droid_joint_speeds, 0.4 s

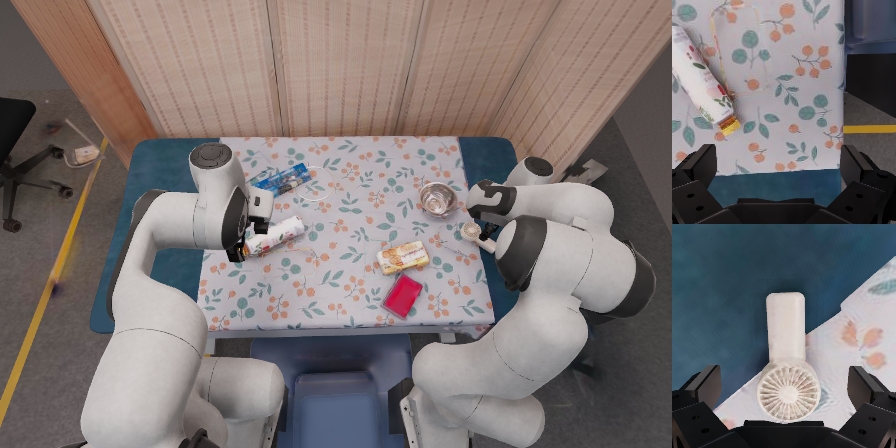R joints -30 17 7 -130 -5 148 66, 498 -453 92, 0 -1 -100, -77 64 -1, 85. L joints -1 -41 0 -153 1 112 45, 328 247 318, -1 2 -100, -100 2 1, 85. Camera -81 38 1190, 47 -1 -88, 2 -100 2

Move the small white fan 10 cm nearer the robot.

[-0.04, 0.14, 0.00, 0.00, -0.07, 0.13, -0.01, 0.00, 0.00, 0.00, 0.00, 0.00, 0.00, 0.00, 0.00, 0.00]
